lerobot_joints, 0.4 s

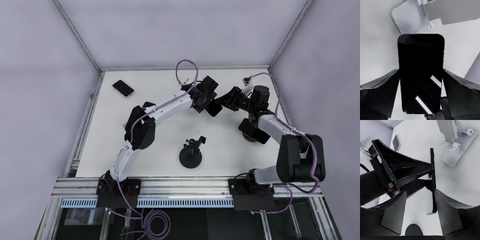R joints 0 83 43 15 -40 36, 375 -180 162, 70 64 -31, 24 -62 -75, 52. L joints -49 132 120 -43 -20 -86, 408 -122 114, 62 -18 -77, 49 -67 55, 71. Camera -127 5 847, 50 2 -87, 0 -100 -2
{"right_j1.pos": 0.2, "right_j2.pos": 82.9, "right_j3.pos": 43.1, "right_j4.pos": 15.3, "right_j5.pos": -40.0, "right_j6.pos": 35.8, "right_grip.pos": 57, "left_j1.pos": -48.8, "left_j2.pos": 132.4, "left_j3.pos": 119.8, "left_j4.pos": -42.8, "left_j5.pos": -19.8, "left_j6.pos": -85.7, "left_grip.pos": 78}

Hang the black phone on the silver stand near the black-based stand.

{"right_j1.pos": 1.1, "right_j2.pos": 84.3, "right_j3.pos": 43.1, "right_j4.pos": 17.0, "right_j5.pos": -40.0, "right_j6.pos": 36.5, "right_grip.pos": 57, "left_j1.pos": -48.1, "left_j2.pos": 129.4, "left_j3.pos": 119.7, "left_j4.pos": -40.1, "left_j5.pos": -21.2, "left_j6.pos": -87.3, "left_grip.pos": 32}
